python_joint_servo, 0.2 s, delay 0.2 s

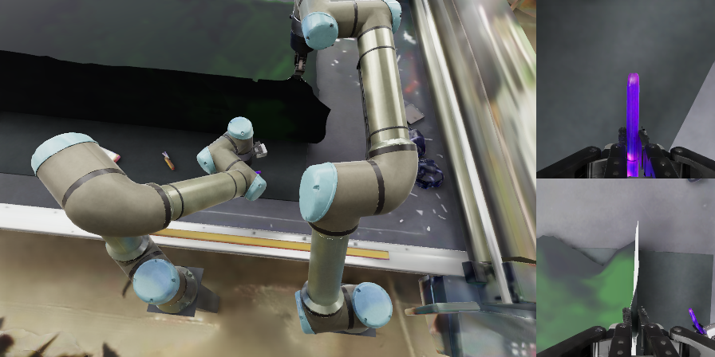R joints 101 -60 42 -76 -91 -79, 662 -44 405, 6 1 -100, -100 -2 -6, 9. L joints 51 -80 122 -132 -90 -153, 446 121 63, 0 0 -100, -90 -43 0, 13. Camera -85 -3 1070, 46 2 -89, 10 -99 2
right.servo_j([1.759, -1.056, 0.732, -1.323, -1.580, -1.384])
right.gripper.move(0.009)
left.servo_j([0.898, -1.401, 2.124, -2.296, -1.566, -2.676])
left.gripper.move(0.013)

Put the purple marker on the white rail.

right.gripper.move(0.000)
left.servo_j([1.060, -1.615, 2.363, -2.329, -1.568, -2.405])
left.gripper.move(0.000)
